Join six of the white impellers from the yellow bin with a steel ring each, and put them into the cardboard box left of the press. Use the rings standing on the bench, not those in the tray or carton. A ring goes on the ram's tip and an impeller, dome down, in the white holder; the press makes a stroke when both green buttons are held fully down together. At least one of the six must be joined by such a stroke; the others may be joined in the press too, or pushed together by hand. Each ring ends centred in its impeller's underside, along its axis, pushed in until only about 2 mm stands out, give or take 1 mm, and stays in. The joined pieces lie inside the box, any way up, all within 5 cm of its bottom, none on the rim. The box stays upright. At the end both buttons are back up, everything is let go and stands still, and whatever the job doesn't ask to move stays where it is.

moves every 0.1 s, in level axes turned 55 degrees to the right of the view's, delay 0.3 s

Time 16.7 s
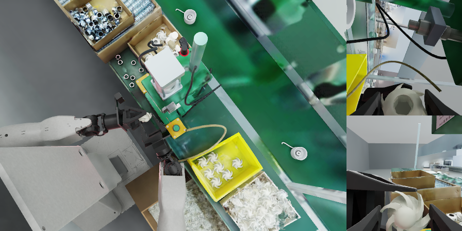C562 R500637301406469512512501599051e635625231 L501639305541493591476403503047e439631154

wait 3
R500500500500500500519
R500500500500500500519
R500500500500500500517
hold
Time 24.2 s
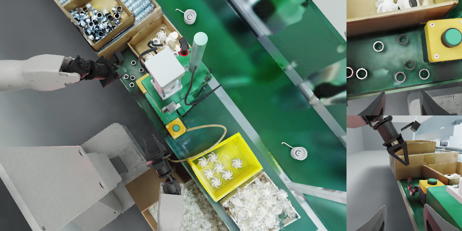C562 R516659291402485516516500599040e643620218 L443663305509587549599496488037e387615183

L490510508501502503500e481479521
L494503507
L499501504
Le497497504
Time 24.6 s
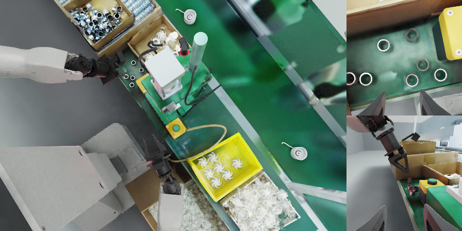C562 R516659291402485516516500599040e643620218 L439671306510587549598499482037e375603192

Le497496503
hold
hold
hold
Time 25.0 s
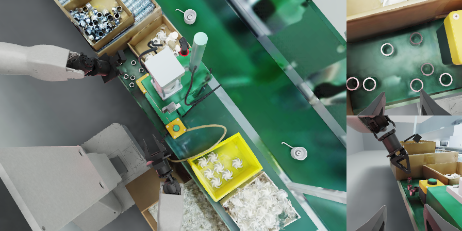C562 R516659291402485516516500599040e643620218 L439672308510586549598499482037e373601194

hold
L505511501500506501500
L511522502500513501500
L512525503500513500500e496498518
L507519507501508500500e498500517
L501513509502504501500
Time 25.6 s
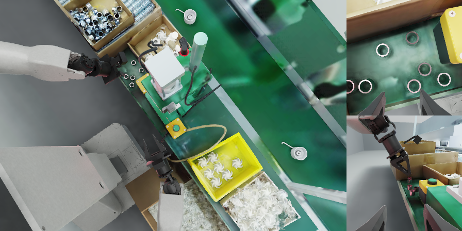C562 R516659291402485516516500599040e643620218 L441675308513587549597499476037e372601196

L500512507
L500509504
L503507502
L504505498500500499463e499499504
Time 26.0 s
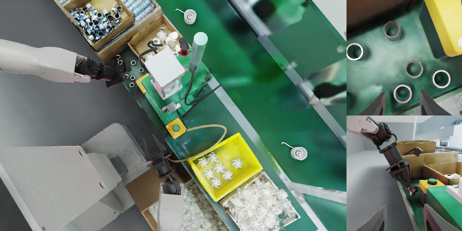C562 R516659291402485516516500599040e643620218 L443683308517587547594500465037e372601201

L502502499500500499463e498497504
L500499501500500500478
L499500499499500501481
L501501499499500500481
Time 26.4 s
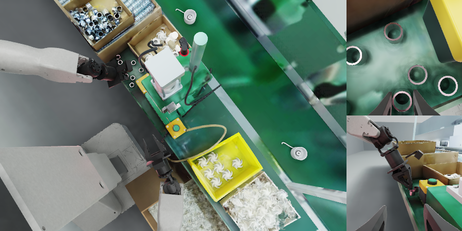C562 R516659291402485516516500599040e643620218 L444686309518586547594500465022e372602202

L501500499500500500481
L499491497
L497482495
L496475494
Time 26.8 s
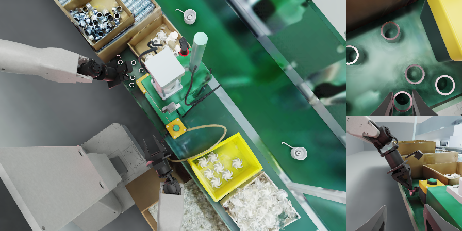C562 R516659291402485516516500599040e643620218 L444686309518587547594500465020e372602202

L496474494
L499485494
L500496496e495491503
Le497495503
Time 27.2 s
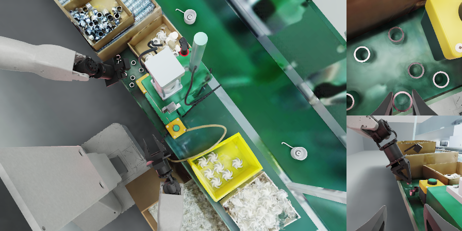C562 R516659291402485516516500599040e643620218 L443679308518586547594500466020e369597202

hold
L500499502
hold
hold
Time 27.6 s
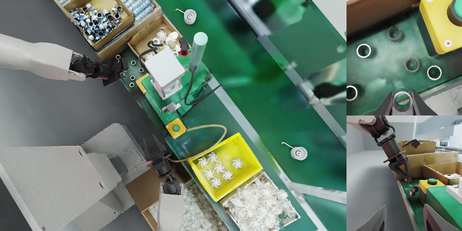C562 R516659291402485516516500599040e643620218 L443676306518587547594500465020e367594203

hold
L507494497500507500490
L514487495500513500490
L520477493500523500490
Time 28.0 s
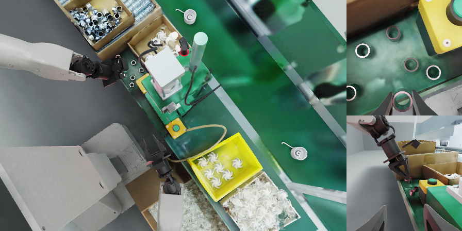C562 R516659291402485516516500599040e643620218 L444676306518587547594500465020e367593203

L527472490500529500490
L529469490501532501490
L531466492502533501490
L541468492501533500490
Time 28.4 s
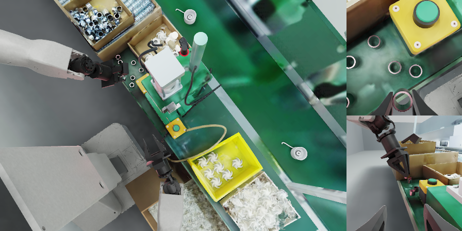C562 R516659291402485516516500599040e643620218 L450671304529586541583499445020e364588207

L550470492501534500490
R486496502 L562474491501535500490e516529537
R472491505 L572474490501538499490e522536548
R464488507500501500500 L568476492501537500490e524534551
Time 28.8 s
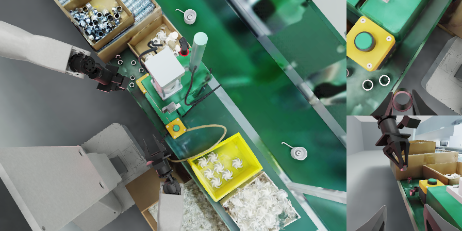C562 R516659291402485516516500599040e642621218 L461661299542587526553500415020e362583214

R463485506 L565477494501536500490e526533553
R473490504 L557479495502531501490e524528550
R481494503 L549481497502526501490e522523545
R488496503 L538485498502520501490e518516537
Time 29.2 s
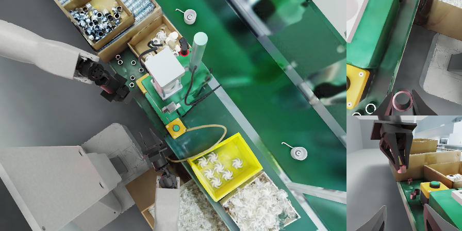C562 R507658292402487517517501599040e638624220 L475657297548587514530499404020e366590222

R493497503 L527488500501514500490e513510529
R496498502 L515491502501507500490e507505517
R498499501 L505495504
hold
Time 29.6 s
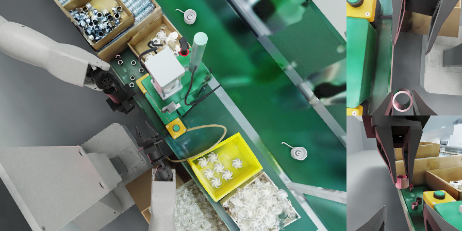C562 R499656293402486517517501599040e634628221 L488653294550587502506499400020e371596232

hold
L499501498
L499501498
hold
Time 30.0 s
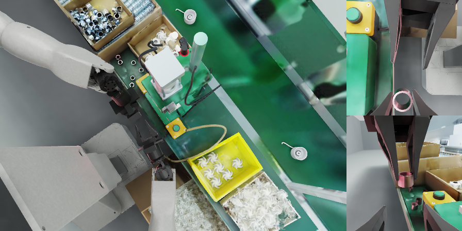C562 R499656293402486517517501599040e633628222 L491651295550586501502501400020e373597236

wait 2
R491498502
R482497504
R478495505
R480495504
R486498503
R490499502
R493500502
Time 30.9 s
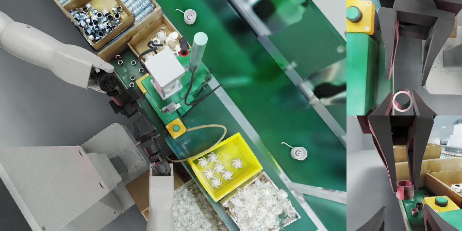C562 R493654295402486517517501599040e630630223 L491651295550586501502500400020e372597236

R495500502
R498501501500499500461
R499500500500499500461
R500500501500500500476
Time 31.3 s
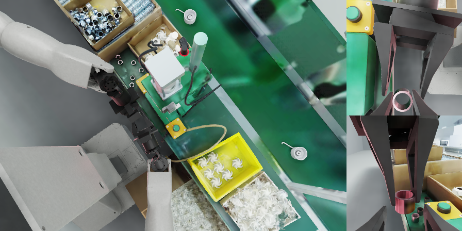C562 R489654295402486517517501599040e627632224 L491651295550586501502500400020e372597236

R501500501500500500481
R501500501500500500481
R501501501500500500481
hold
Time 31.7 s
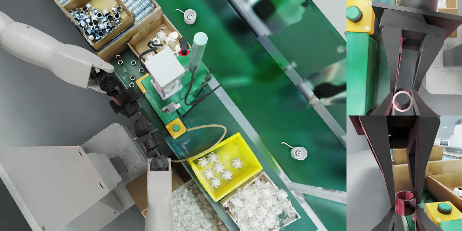C562 R488654295402486516516500599020e626632225 L491651295550587501502501400020e372597236

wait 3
L500500500500500500514
L500500500500500500514
L500500500500500500513
hold
R499498499
hold
hold
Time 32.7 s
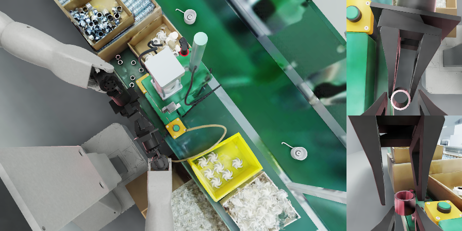C562 R489654296402486516516500599020e626632225 L491651295550587501501500400033e372597235

L494489500502497496500
L488477500503494493500
L479481501504490490500
L476491503505487487500
R504497511500508500490 L477503501505487486500e479465465
R504497511500508500490 L477509500504487487500e482467471
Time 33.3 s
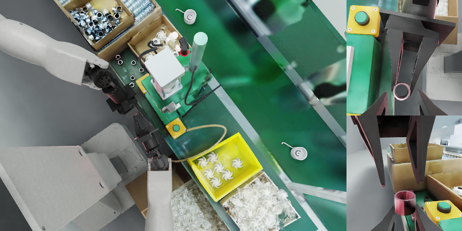C562 R489654296402486516516500599020e626632225 L489646296556582506507503400033e369593231

R507495515500510500490 L475511504504486486500e485468474
R503500506500506500490 L478511504503489489500
R510497523500517500490 L481511511505485485500
R516495541500528500490 L483510516507481480500
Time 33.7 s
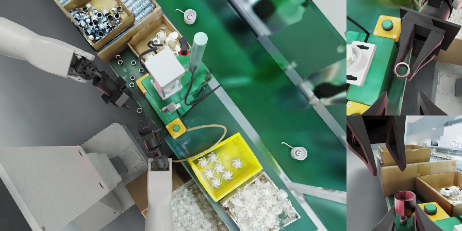C562 R490652301404486525525500597020e626633224 L482644298569569523525508403033e362582220

R518493546499530501490 L493513520508479478500
R510494537499525501490 L504515522507480479500
R500495534500515501490 L514511519505485482500
R493495535500507501490 L514507516504489486500
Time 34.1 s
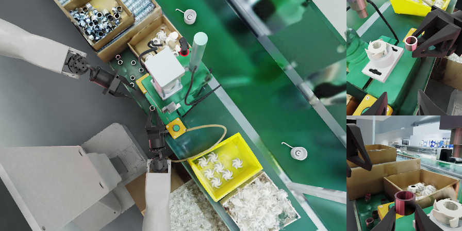C562 R496651314416486552553499585020e624634220 L475645306575547547548509413033e360577214

R492496529 L509502513503492490500
R495494524 L505502509502494493500
R496494510 L502501507502496496500
R498494504 L502501505502497497500
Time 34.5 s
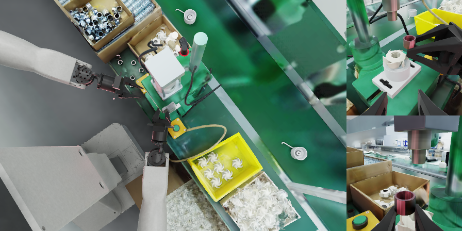C562 R496650327427487567568500574020e617638220 L479650312573526563565502424033e365590210

R499496501 L501500503
L501500502
hold
hold
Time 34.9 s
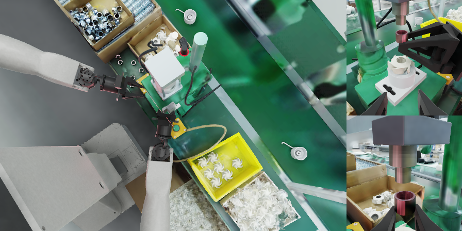C562 R495647331427486567568500573020e615639223 L479650315570521568569500428033e367595210

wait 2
R500497500
R500493501
R501489501
R501487502
R501487502
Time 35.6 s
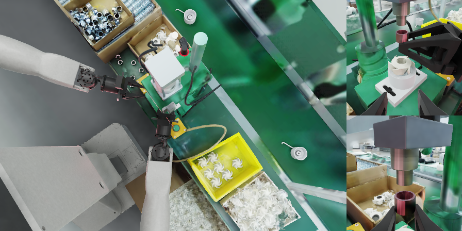C562 R494646331427486567568500573020e615639223 L480650315570521568570500428033e368595210

R501487502
R501489502
R500490501
R500491500
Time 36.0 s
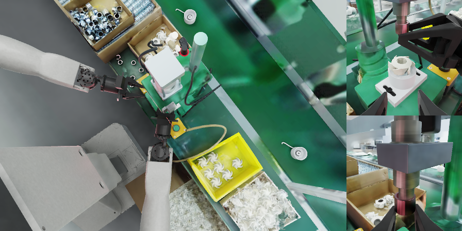C562 R494642331427487567568500574020e615639224 L480650315570521568570500428033e368595210

R500491501
R500491501
R500491501
R500491501
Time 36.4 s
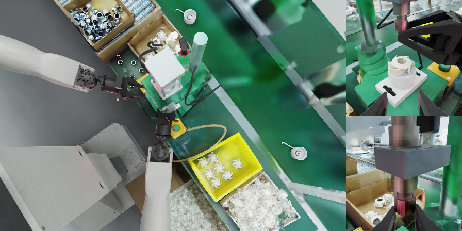C562 R494642331427489568568501573020e616638224 L480650315570521568570500428033e368595210

R500491501
R500492501
R500492501
R500493500
R500494500
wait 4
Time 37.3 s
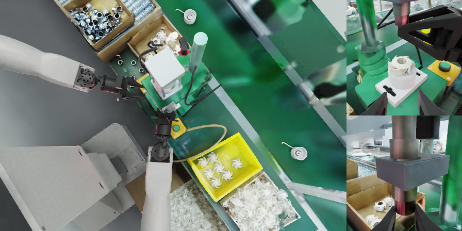C562 R494640331427487567568500574020e616638224 L480650315570521568570500428033e368595210

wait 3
R500504500500501500521
R500507500500501500521
R500507500499500500519
R498513498497499498500
R509513488497500497500
R519514478497500497500
